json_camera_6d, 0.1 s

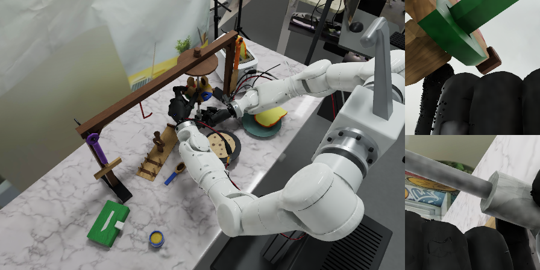R -18 -90 1308, -75 -7 66, 57 -58 59, 19, tips 23 -138 206, 32 -151 190, 12 -122 113, 25 -126 115, 25 -115 98. L -47 -166 1146, 60 -73 32, -79 -47 41, 34, tips -18 144 192, -6 180 197, -8 130 109, -4 126 98, 9 126 85. Camera 1052, 0 -59 -81
{"right": {"position": [-0.018, -0.090, 1.308], "rotation": [-0.335, -0.813, -0.476, 0.569, -0.578, 0.585], "gripper": 0.019, "thumb": [0.023, -0.138, 0.206], "index": [0.032, -0.151, 0.190], "middle": [0.012, -0.122, 0.113], "ring": [0.025, -0.126, 0.115], "little": [0.025, -0.115, 0.098]}, "left": {"position": [-0.047, -0.166, 1.146], "rotation": [0.147, 0.496, 0.856, -0.786, -0.466, 0.405], "gripper": 0.034, "thumb": [-0.018, 0.144, 0.192], "index": [-0.006, 0.180, 0.197], "middle": [-0.008, 0.130, 0.109], "ring": [-0.004, 0.126, 0.098], "little": [0.009, 0.126, 0.085]}}

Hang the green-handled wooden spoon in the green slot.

{"right": {"position": [-0.018, -0.090, 1.308], "rotation": [-0.336, -0.812, -0.477, 0.568, -0.579, 0.585], "gripper": 0.000, "thumb": [0.022, -0.138, 0.206], "index": [0.032, -0.151, 0.190], "middle": [0.012, -0.122, 0.113], "ring": [0.025, -0.126, 0.115], "little": [0.025, -0.115, 0.098]}, "left": {"position": [-0.047, -0.166, 1.146], "rotation": [0.146, 0.496, 0.856, -0.786, -0.467, 0.404], "gripper": 0.040, "thumb": [-0.019, 0.143, 0.193], "index": [-0.007, 0.181, 0.197], "middle": [-0.009, 0.130, 0.109], "ring": [-0.004, 0.126, 0.098], "little": [0.009, 0.126, 0.085]}}
